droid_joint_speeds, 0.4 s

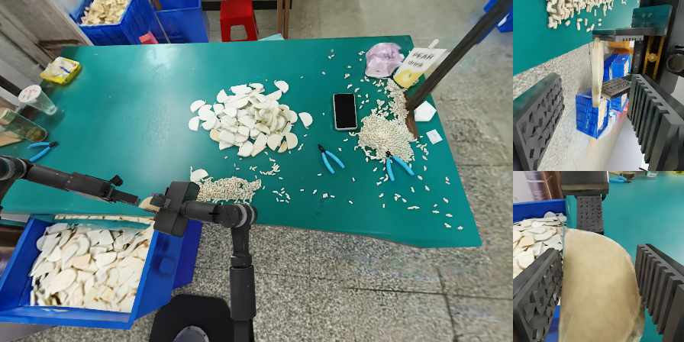R joints -59 82 80 -72 79 79 -74, 617 -71 112, 14 93 -34, 99 -15 0, 41. L joints -134 -111 98 -59 -53 89 -19, 619 -16 127, -13 -88 -45, -6 -44 89, 38. Camera 489 -444 686, 39 11 -91, 8 -99 -8

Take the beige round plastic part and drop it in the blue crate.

[0.00, 0.00, 0.00, 0.00, 0.00, 0.00, 0.00, 1.00, -0.02, 0.04, 0.26, 0.24, -0.19, -0.29, 0.16, 0.66]
